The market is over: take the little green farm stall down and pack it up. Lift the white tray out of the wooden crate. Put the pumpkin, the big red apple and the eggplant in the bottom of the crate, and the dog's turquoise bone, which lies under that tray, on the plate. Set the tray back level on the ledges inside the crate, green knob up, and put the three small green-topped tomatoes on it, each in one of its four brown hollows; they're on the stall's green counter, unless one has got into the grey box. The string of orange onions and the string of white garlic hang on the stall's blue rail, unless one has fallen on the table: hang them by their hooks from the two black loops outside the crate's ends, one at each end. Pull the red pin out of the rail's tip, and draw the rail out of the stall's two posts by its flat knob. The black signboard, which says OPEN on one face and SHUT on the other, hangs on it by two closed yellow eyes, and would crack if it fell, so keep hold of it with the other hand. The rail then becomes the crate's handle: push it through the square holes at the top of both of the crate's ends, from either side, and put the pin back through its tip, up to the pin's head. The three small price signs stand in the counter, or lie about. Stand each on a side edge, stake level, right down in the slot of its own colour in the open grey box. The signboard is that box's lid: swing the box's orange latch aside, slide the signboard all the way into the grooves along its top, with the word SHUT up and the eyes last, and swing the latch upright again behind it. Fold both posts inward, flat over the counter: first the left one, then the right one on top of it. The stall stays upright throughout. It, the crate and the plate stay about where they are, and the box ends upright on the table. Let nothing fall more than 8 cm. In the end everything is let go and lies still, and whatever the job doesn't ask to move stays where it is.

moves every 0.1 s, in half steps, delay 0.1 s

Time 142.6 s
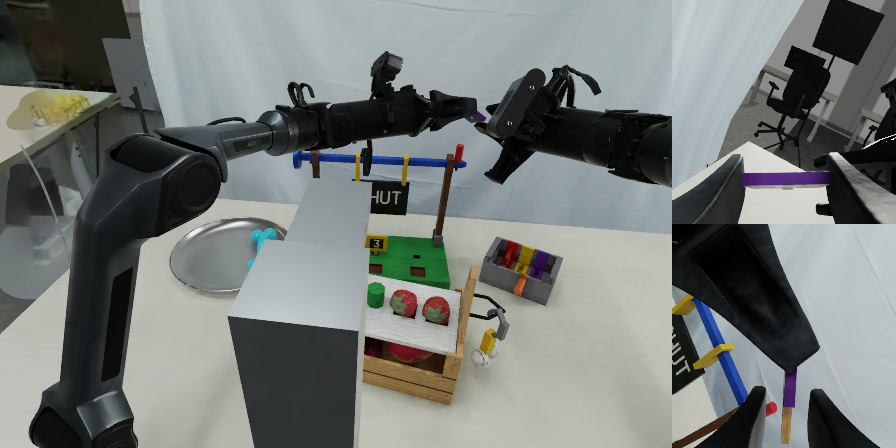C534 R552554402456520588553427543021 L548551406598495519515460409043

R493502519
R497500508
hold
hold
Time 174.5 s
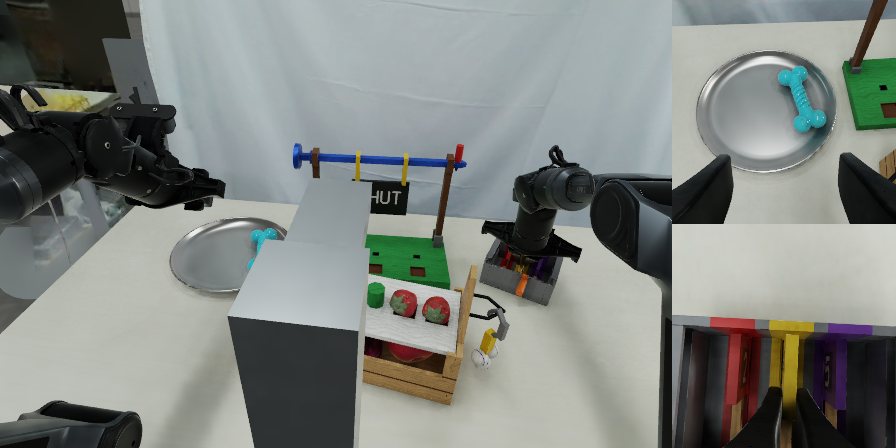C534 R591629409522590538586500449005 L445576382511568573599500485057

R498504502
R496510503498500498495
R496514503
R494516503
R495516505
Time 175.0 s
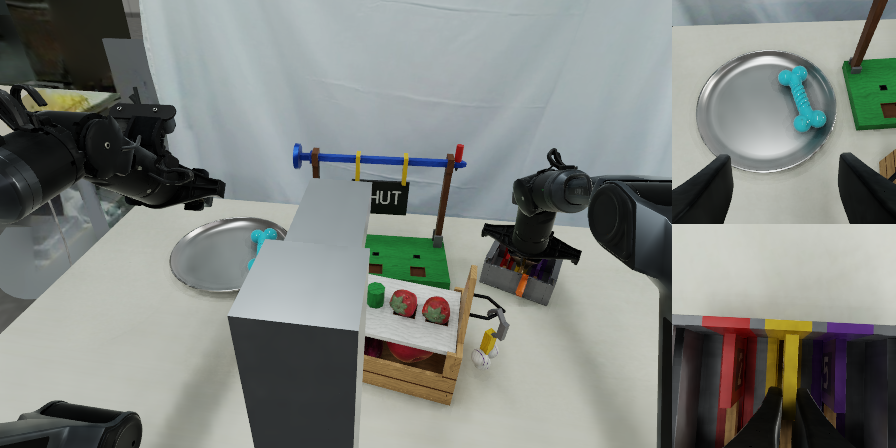C534 R591631409523590538586500448005 L445576382511568573599500485057

R494520503
R496516501
R496508501
R496502501
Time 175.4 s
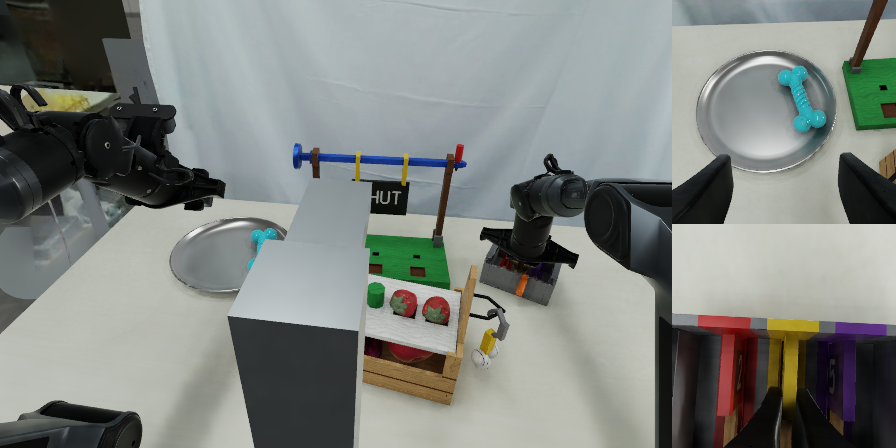C534 R591633409523590538586499448005 L445576382511568573599500485057

R496502501
R496502501
R496502501
R496500501
R496500501
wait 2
R500500500500498500514
R500498500500498500508
R495482493
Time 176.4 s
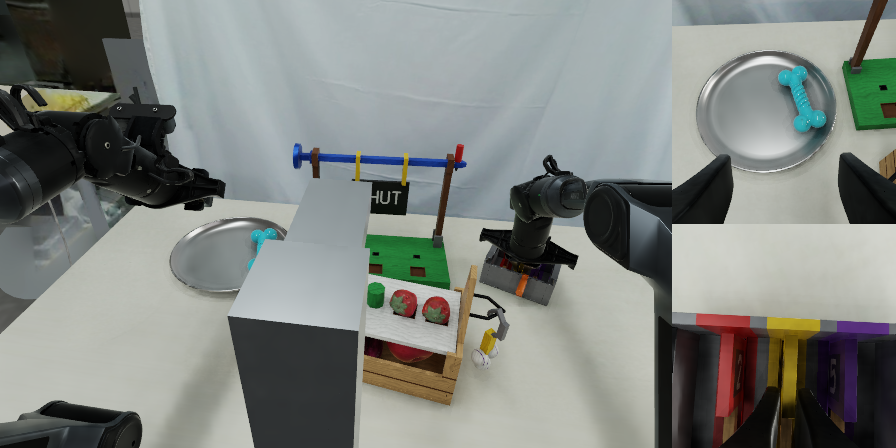C534 R591633409523590537586499448011 L445576382511568573599500485057

R490464485
R487446478
R484436472
R480452458493502505500
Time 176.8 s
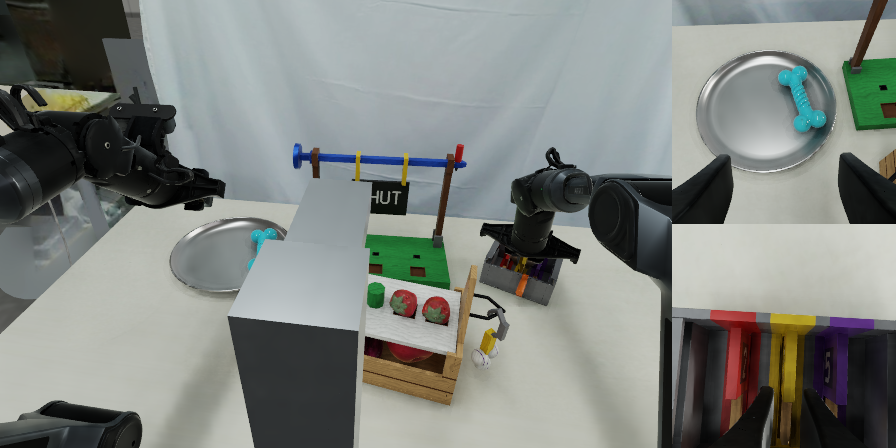C534 R590626407524589539586499449014 L445576382511568573599500485057

R479472448487504508500
R476490429480504513500
R474496415474502518500
R475498425478500517508
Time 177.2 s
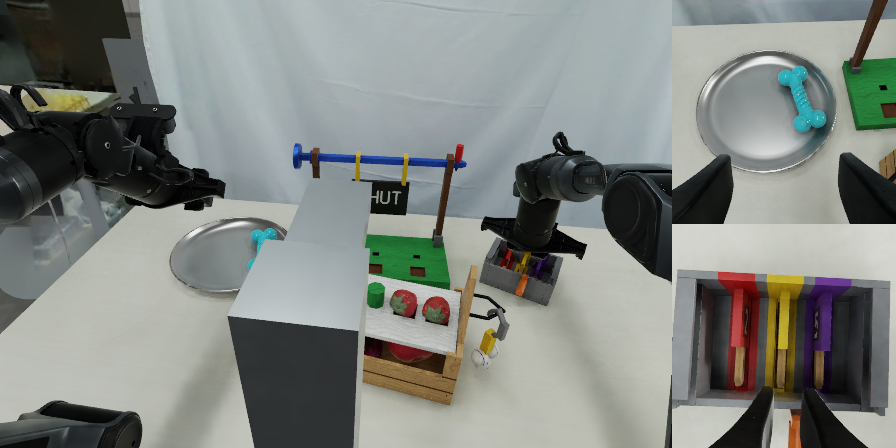C534 R586623398520593531586499448014 L445576382511568573599500485057

R477498439482500515508
R489498463489502510505
R497498478495502505500
R500498488
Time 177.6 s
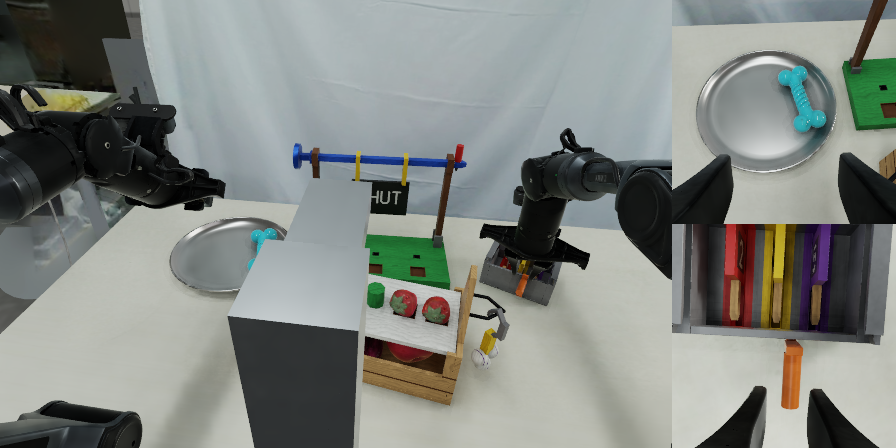C534 R583623392515596525586500449021 L445576382511568573599500485057

R503498490
R501496492
R501496494
R501496494
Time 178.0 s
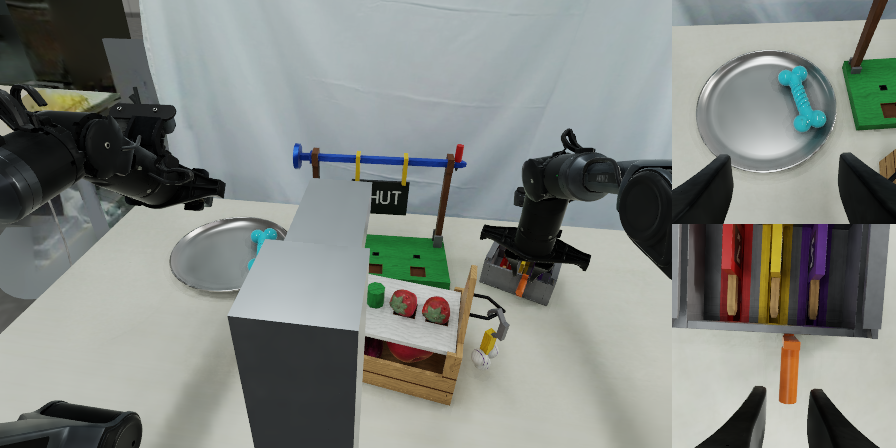C534 R583622391514596524586500449021 L445576382511568573599500485057

R501500494
R501502496
hold
hold
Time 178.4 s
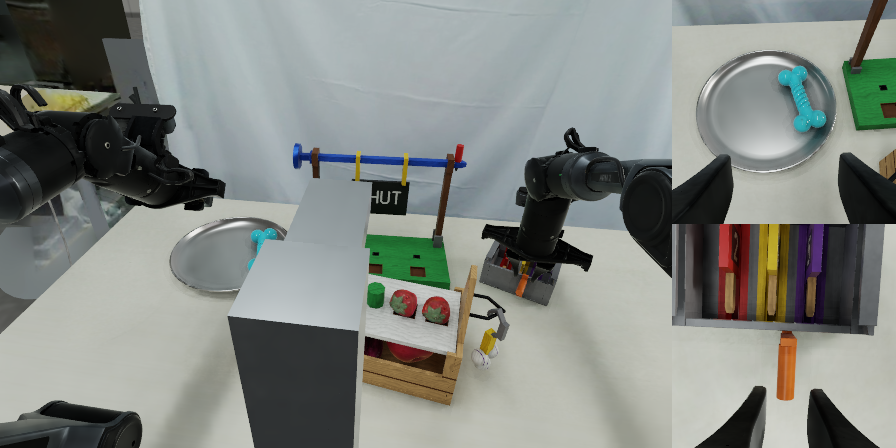C534 R583622391514596524585501448021 L445576382511568573599500485057

hold
R503516504
R505532507
R506546511
R506554515
R506548515
R508540515
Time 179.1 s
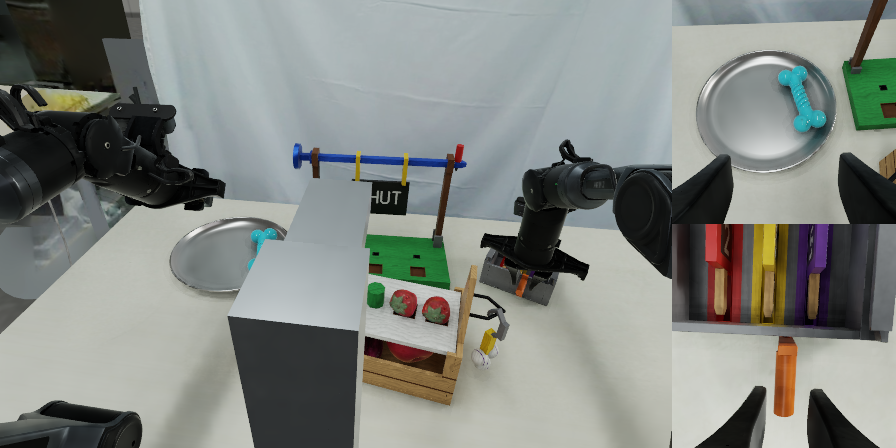C534 R584628391513596523586500448021 L445576382511568573599500485057

R493526519
R479516525502498500500
R470512528
R466512531
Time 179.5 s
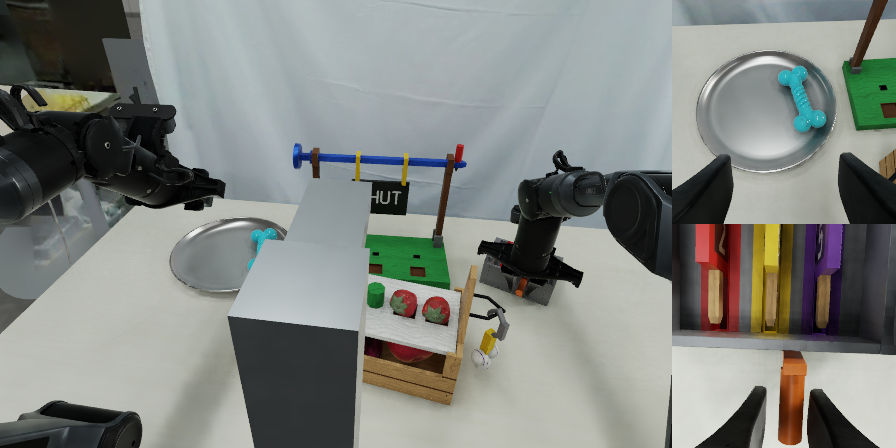C534 R582633394513597523586501448021 L445576382511568573599500485057

R467518525
R473522522
R482516517
R490510512
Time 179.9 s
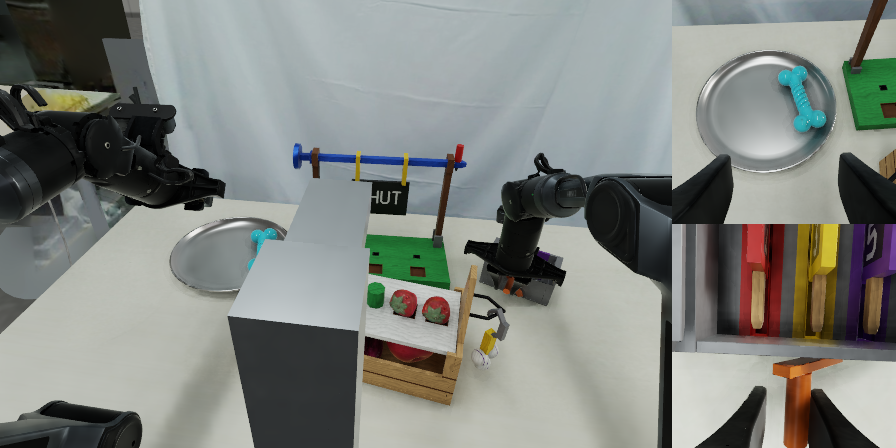C534 R578635396512597523586501448021 L445576382511568573599500485057

R495504511
R495502511
R495502511
R495502511
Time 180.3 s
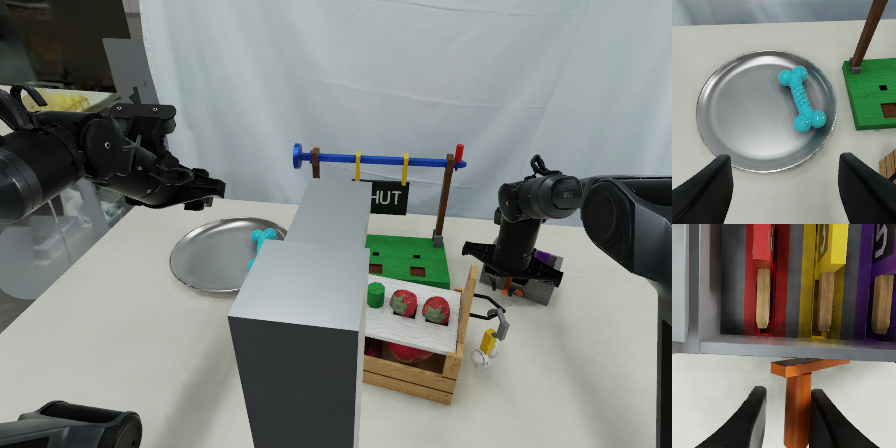C534 R578636396513597522585501448021 L445576382511568573599500485057

R497500508
R497498506
R499498506
R499498506
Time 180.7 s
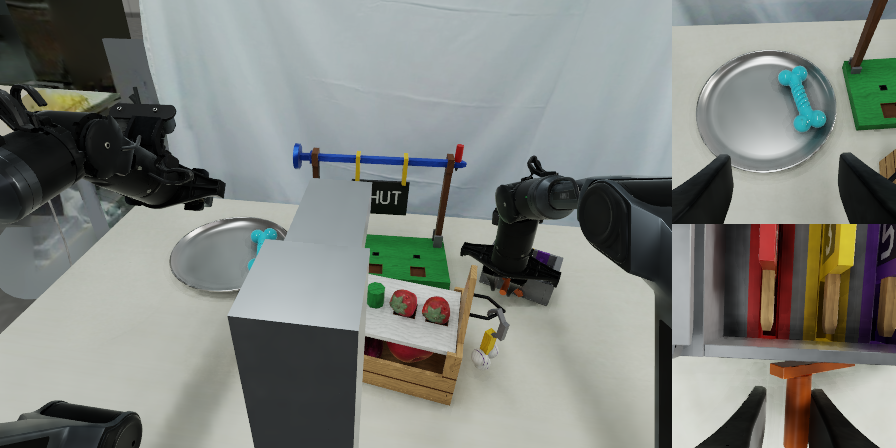C534 R578636397513597522586500448021 L445576382511568573599500485057

R499498504
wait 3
R501484496
R503468490
R498446484
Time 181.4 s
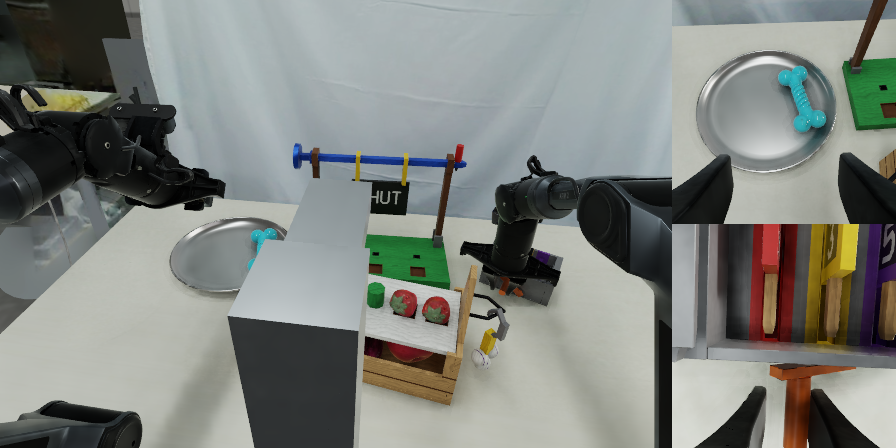C534 R578635397513596524586501448021 L445576382511568573599500485057

R493432479
R484426488504490499500
R478422503512482500500
R467400525528468496500
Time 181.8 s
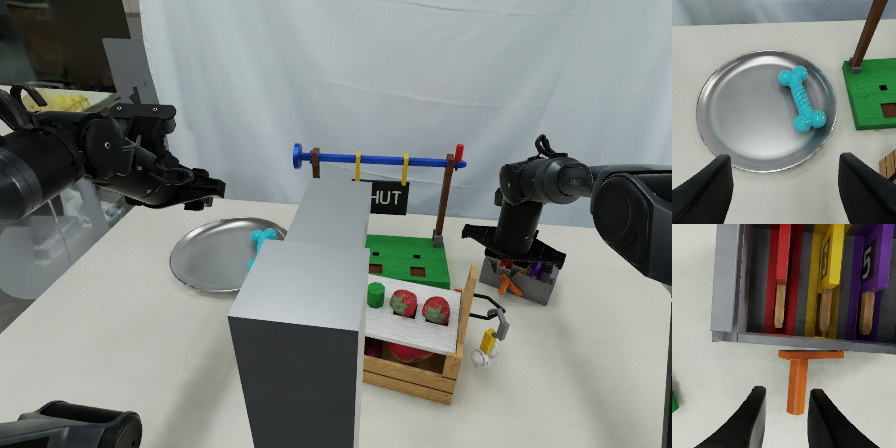C534 R576624398513595529587502451021 L445576382511568573599500485057

R457378540542456494500
R449360552555448490507
R447356556561446487507
R449362556562450483500
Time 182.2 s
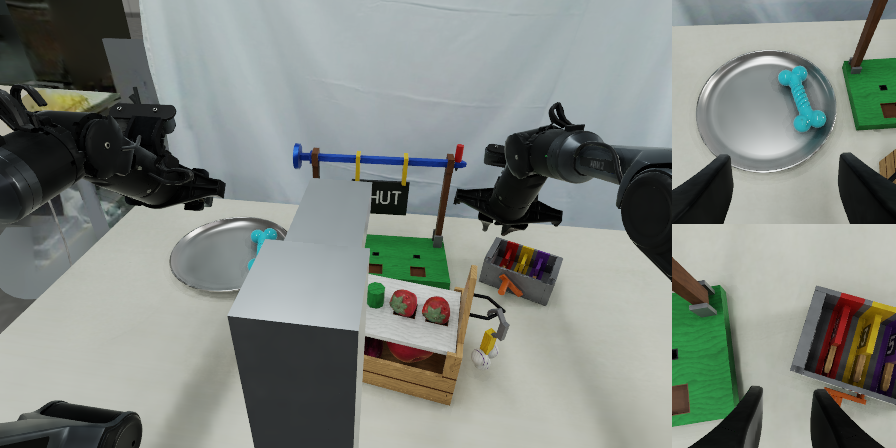C534 R568600408505581559598508480027 L445576382511568573599500485057

R451366553562456483500
R458386546554466484500
R465400541547474487500
R474432534531484494500
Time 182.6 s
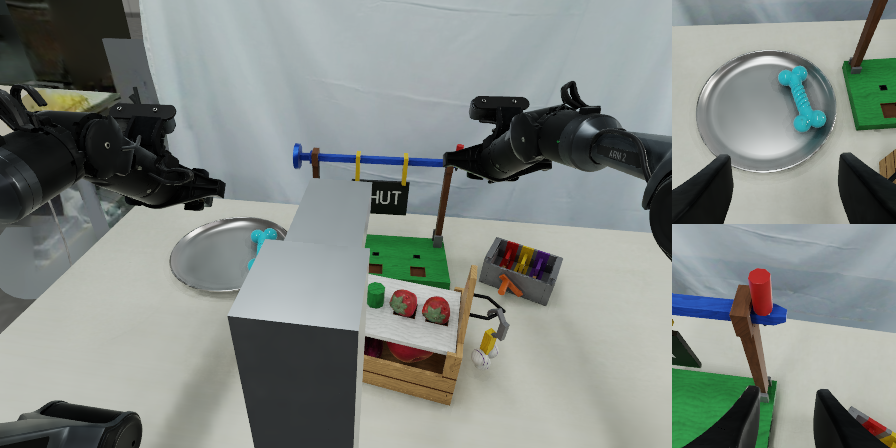C534 R561582417497559581600502502027 L445576382511568573599500485057

R484450529522490495500
R492478527512496498500
R496504529
R501516520
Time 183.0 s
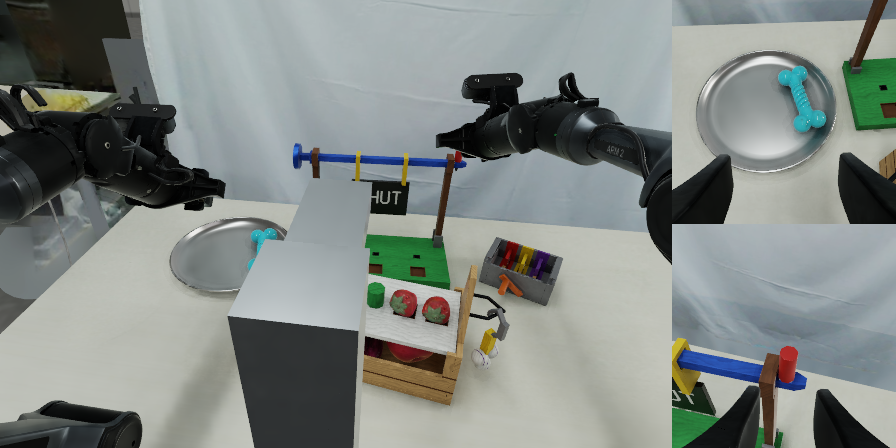C534 R557573422493548588600499509027 L445576382511568573599500485057

R503514510
R504508501
R504502499
R504502499
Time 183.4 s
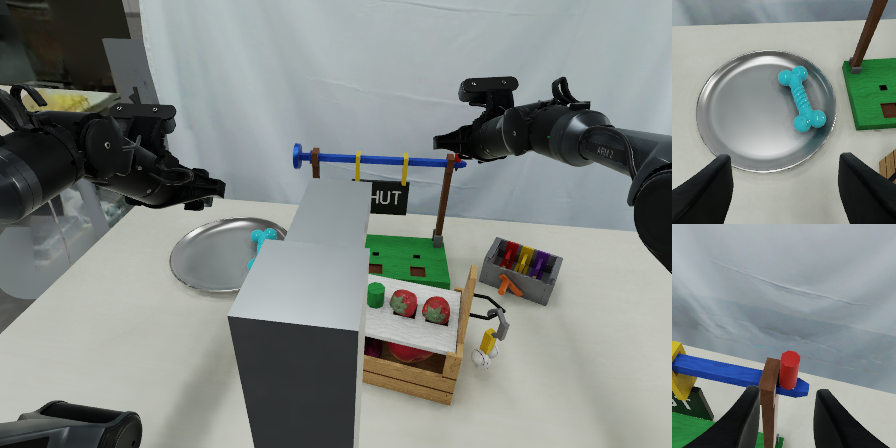C534 R557575424493548587600499509027 L445576382511568573599500485057

R504502499
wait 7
R504512516
R506520531
R506528544
R505532548
R504526540
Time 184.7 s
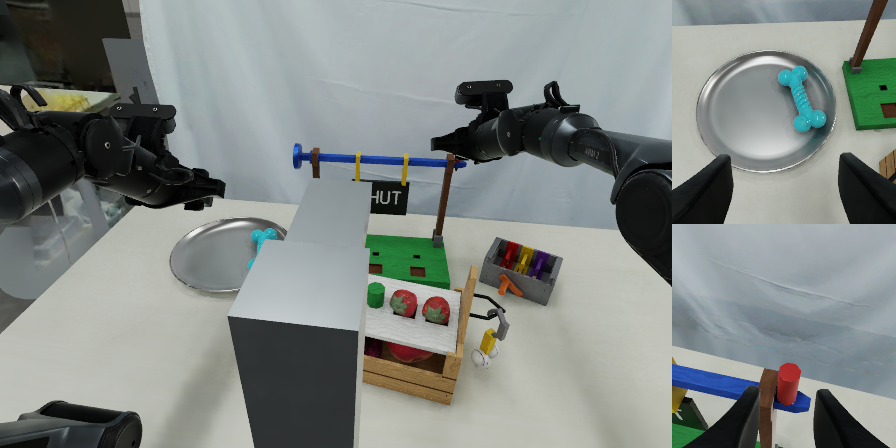C534 R557579430492549587600499509027 L445576382511568573599500485057

R502520532
R504510518
R505502509
R505498503
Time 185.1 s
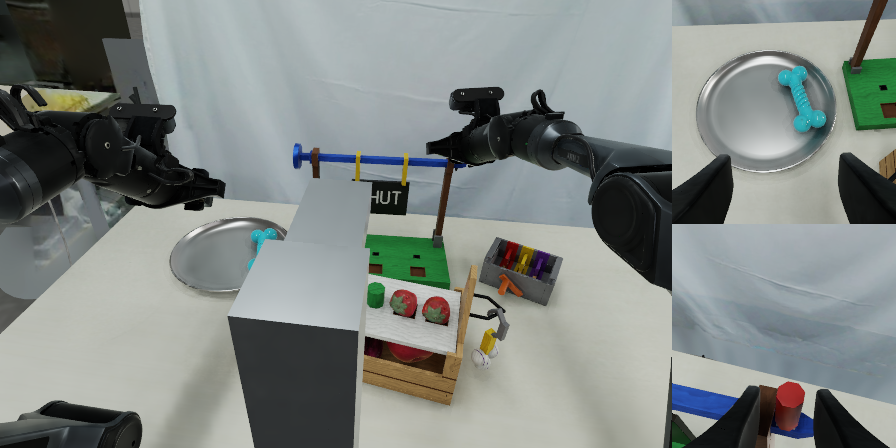C534 R557582434492549587600499509027 L445576382511568573599500485057

R506498501
R506500499
R506500499
R504500499
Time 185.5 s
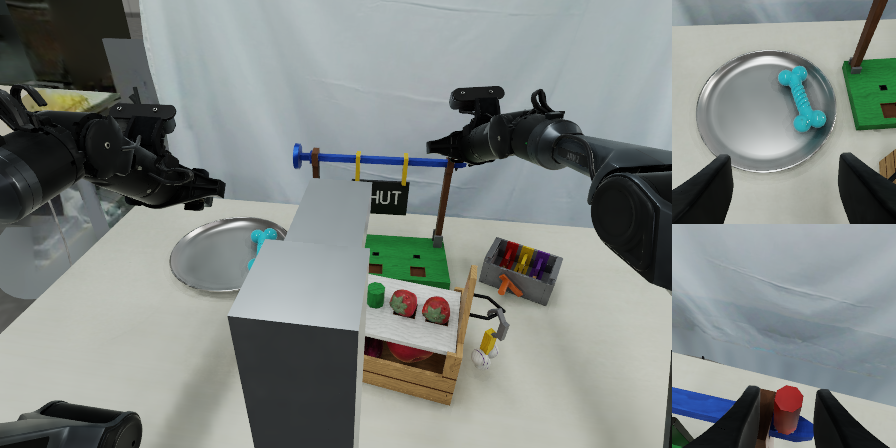C534 R557581434492549587600499509027 L445576382511568573599500485057

hold
hold
hold
R500500500500500500472
R500500500500500500472
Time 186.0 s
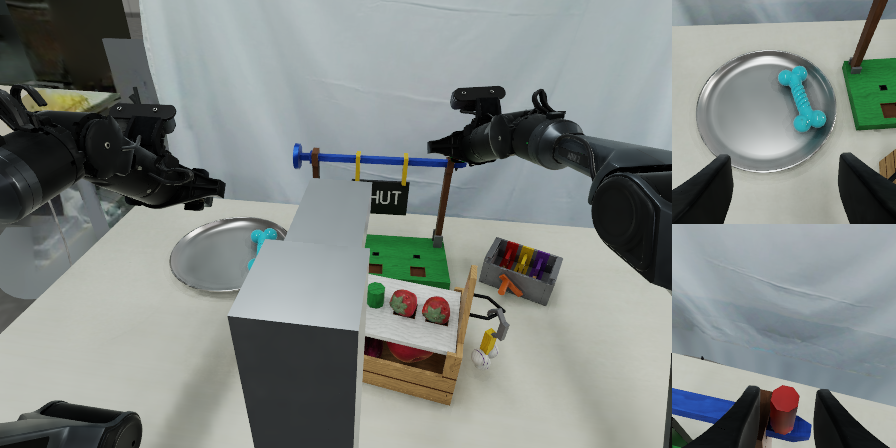C534 R557581434493549587600499509014 L445576382511568573599500485057

R500500500500500500486
R500500500500500500488
R500500500500500500488
R502500500500500500488
R502492500
R500484500
R502478498
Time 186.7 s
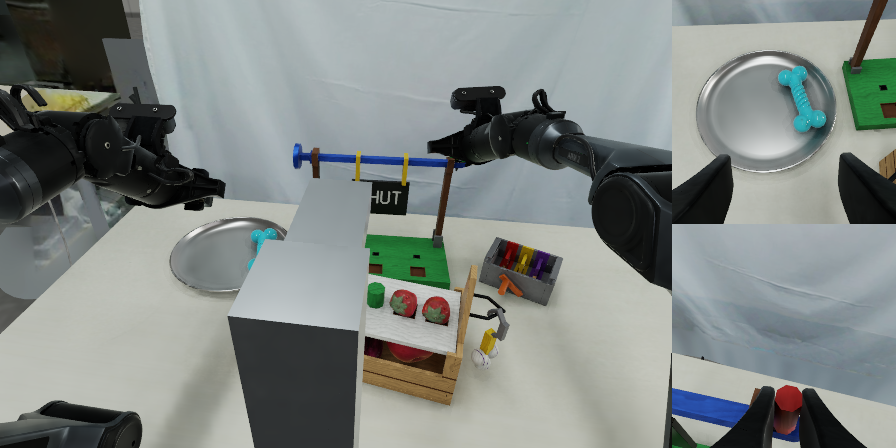C534 R557581434492549587600499509013 L445576382511568573599500485057

R502474500
R502470500
R502468500
R502466498
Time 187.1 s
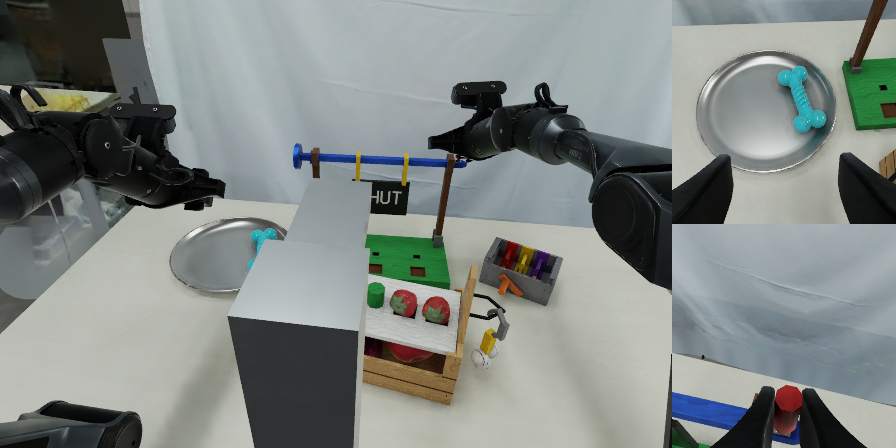C534 R557579434493549587600499509013 L445576382511568573599500485057

R500464498
R500470498
R500476498
R500484498
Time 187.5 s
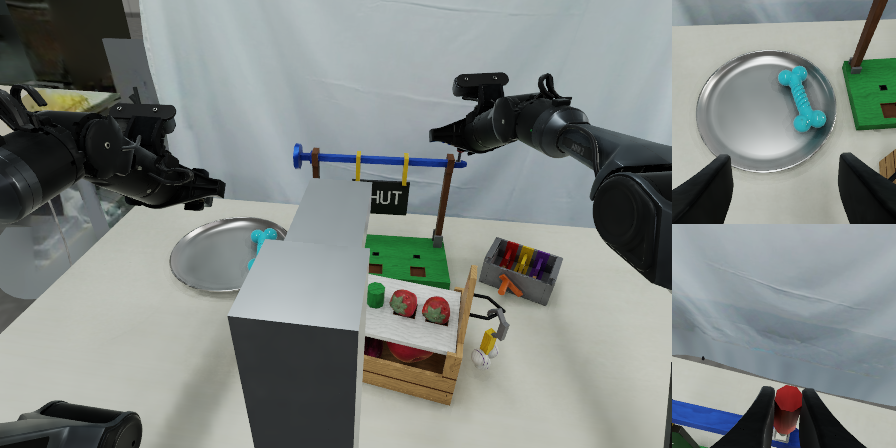C534 R558576434493549587600499509013 L445576382511568573599500485057

R500486498
R500486500
R500486500
R500488500
R500492498
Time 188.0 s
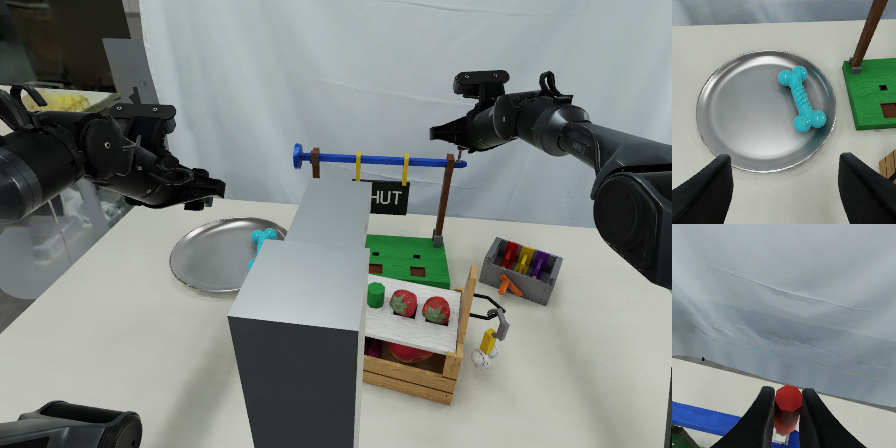C534 R558575434493549587600499509013 L445576382511568573599500485057

R500496498
hold
hold
hold
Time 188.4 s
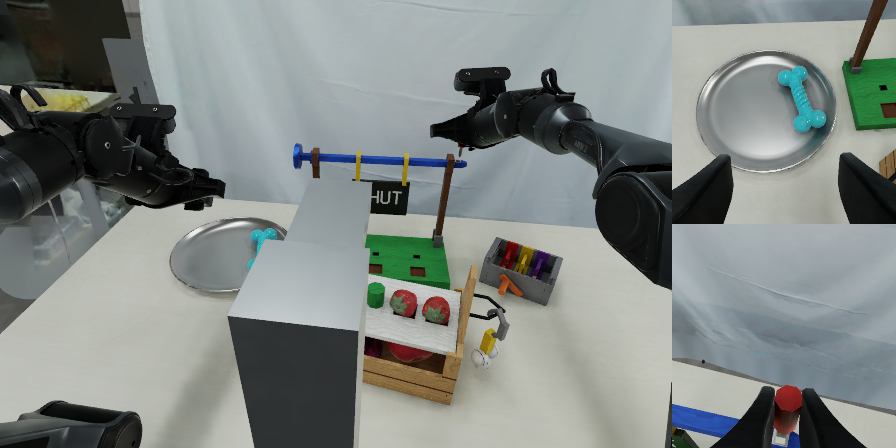C534 R558574434493548587600499509013 L445576382511568573599500485057

hold
R501494496496502501490
R503486492494502503490
R512502470479506511490
R521520451468512519490
R528554423451522539490
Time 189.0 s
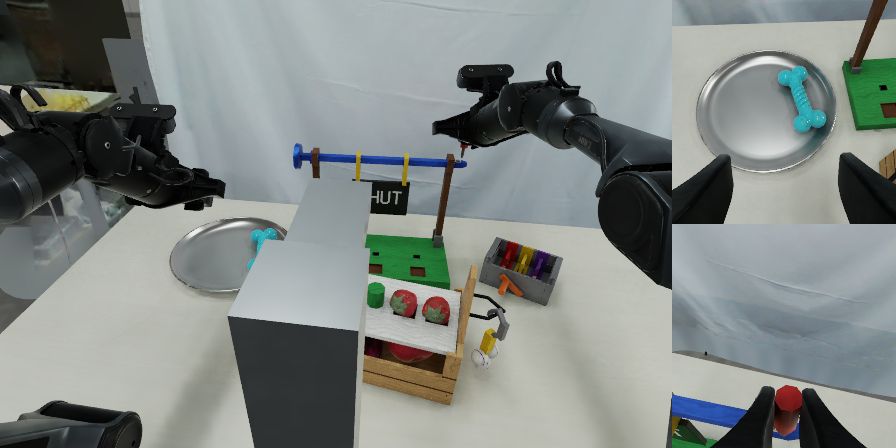C534 R559574431493554584600502507013 L445576382511568573599500485057

R531580407441532555490
R528600395436544565490
R523608392435550570490
R515608393437556569490
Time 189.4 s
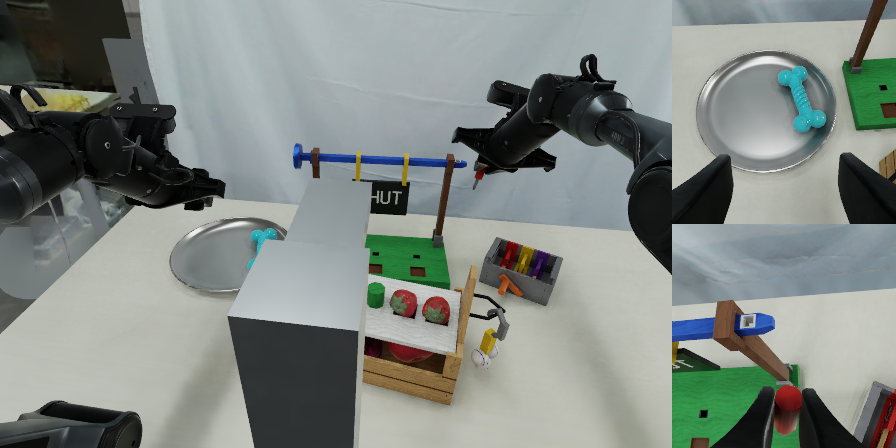C534 R564585416488575566594529484013 L445576382511568573599500485057

R511604393439558569490
R509600392438562565490
R509596392438564561490
R507594390437566557490
